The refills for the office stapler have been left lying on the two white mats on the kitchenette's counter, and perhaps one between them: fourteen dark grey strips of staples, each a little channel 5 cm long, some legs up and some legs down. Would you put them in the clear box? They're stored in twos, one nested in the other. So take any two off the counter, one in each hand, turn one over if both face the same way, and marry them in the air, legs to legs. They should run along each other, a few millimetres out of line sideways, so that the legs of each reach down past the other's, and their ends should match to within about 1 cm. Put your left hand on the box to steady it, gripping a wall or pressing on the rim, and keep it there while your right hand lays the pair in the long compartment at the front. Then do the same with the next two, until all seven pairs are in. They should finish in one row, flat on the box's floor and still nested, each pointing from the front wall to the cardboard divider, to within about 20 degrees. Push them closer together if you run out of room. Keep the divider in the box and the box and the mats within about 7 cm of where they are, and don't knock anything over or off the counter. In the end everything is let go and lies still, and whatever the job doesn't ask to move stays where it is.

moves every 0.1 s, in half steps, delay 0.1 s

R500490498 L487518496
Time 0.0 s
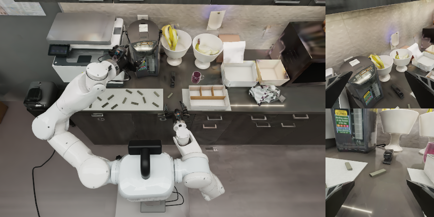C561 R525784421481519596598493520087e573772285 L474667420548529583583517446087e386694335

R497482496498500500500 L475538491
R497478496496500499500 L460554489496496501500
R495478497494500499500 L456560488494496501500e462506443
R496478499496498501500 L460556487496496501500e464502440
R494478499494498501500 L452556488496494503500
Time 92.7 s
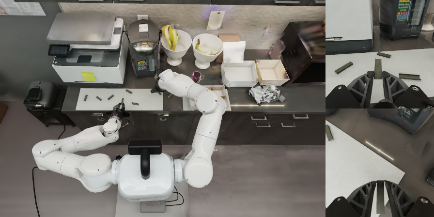C561 R498775439475590535581499559011e560682359 L442775411507539592600501493013e375724313

R531484494500516502500 L566476507504504497500
R540482497502520502500 L580472507504506497500
R522486497502512502500 L559476506504506497500
R524488497502512502500 L558478508503506495500
R532486496502518502500 L566480509504506497500
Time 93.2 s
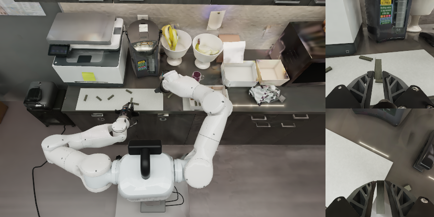C561 R506774438479590538588500548011e565680357 L456773412511539591599501488013e381729321

R540486495502520502500 L580478507504506497500
R524488497500512502500 L555480507503504495500
R526488497500514502500 L557482506503506495500
R534486495502522502500 L564484510504506497500
R540488495502524500500e528500486 L580484507504508497500
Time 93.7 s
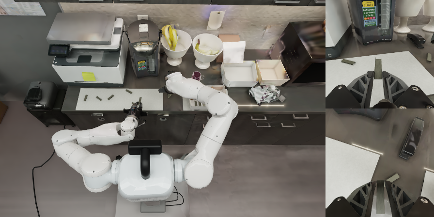C561 R515772436486590541594500534011e570678354 L471772412515539591599501483013e388734330

R524490497502514500500e521504491 L555486507504504497500
R520490497503516504500 L555488505503504495500
R529490494501522504500 L565490505502506498500
R540488495500524502500 L579490505502508498500
R524490499502516502500 L555488505501506496500
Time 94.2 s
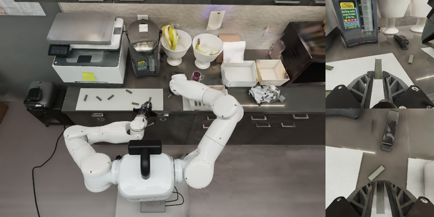C561 R525772434494590543599500516011e576678351 L487772413520538590598501478013e398739338

R524492499502514502500 L555490505502504498500
R534492495502518502500 L564492508502504498500
R542492496502522500500 L581492503501508496500
R526492497502514502500e521512493 L553490503502504498500
R526492498502514502500e527518490 L553490505502504498500
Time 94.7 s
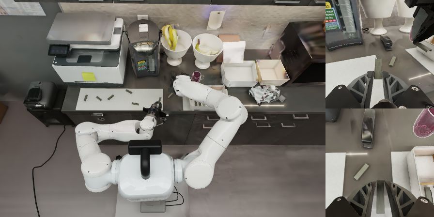C561 R534771432501590543600499500011e579678348 L502772413525538589596500473013e409742344

R534494495500518502500 L566492507502506498500
R533494493500520502500 L573492504501506496500
R538492495502520502500 L575492502501506496500
R544492494502520502500e528516484 L577492504502506498500
R532494498502516502500e527520488 L559490504502504498500
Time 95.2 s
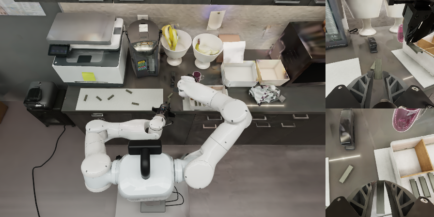C561 R545771430508590543599499483011e585680346 L517773413529539588595501469013e421744349

R524494499503514504500 L559490502501504496500
R532494496502518502500 L565492503501506496500
R538494495502518502500 L569492503501506496500
R534494495502516502500e522518487 L563490504502504498500
R532492498502514502500e524522487 L559490504502504498500
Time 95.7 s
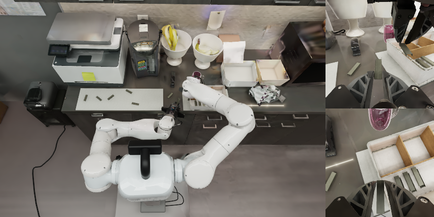C561 R554771428515590541595499469011e590683342 L532774413533538586593500464013e433745351

R524494499502510502500 L555490503
R522492499502508502500 L547490504502502498500
R522494499502506502500 L545490504
R538492497 L539490505
R548494494e532524471 L535490503501502496500
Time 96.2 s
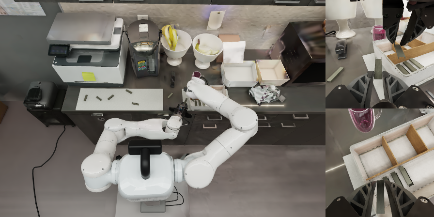C561 R562771427517590540592499462011e594687339 L544774414535538586593501462013e444745352

R536494497e525524476 L525488503
R508494501 L521490503
R497492505 L525490503
R497492505 L529490502
R497494505 L529490502
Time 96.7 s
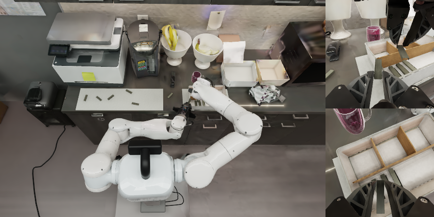C561 R568771425518590540592499461011e599690335 L550774414536538585592501461013e449744352

R497494505 L525490503
R497494505 L521490503
R498496502 L519492504
L517492504
L516492502
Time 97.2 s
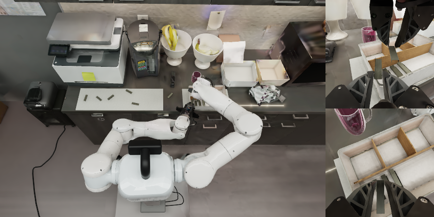C561 R568771426517590541592500461011e599690335 L555774414536538585592501461013e454744351

L514492502
L510492503
Re502510502 L505492503
Re502510502 L503490504
L502490502
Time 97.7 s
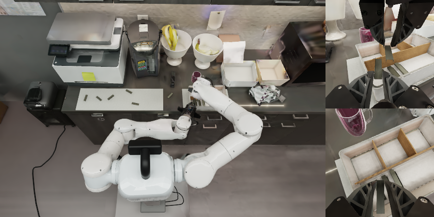C561 R568770426517590541592500461011e599690335 L557774414536538585592501461013e456744351

L502492502
L503492504
L500492502
L500494502
hold
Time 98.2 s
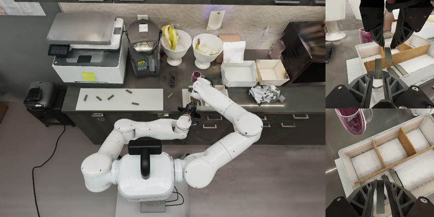C561 R568770426517590541592500461011e599691335 L557773414536538585592500461013e456744351

hold
hold
L514500498
L527502492500500502500
L525502491
L519502491
